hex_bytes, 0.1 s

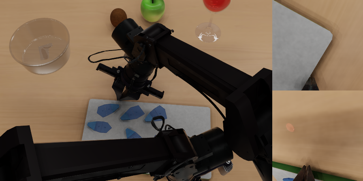R -68 707 366, -40 91 -7, 88 36 -30, 0. L 77 706 156, 14 99 6, 38 0 -92, 0. Camera 722, -3 88 48, 100 4 0

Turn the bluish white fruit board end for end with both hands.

8007FC7FD800800800FFF800800800800800800FFF
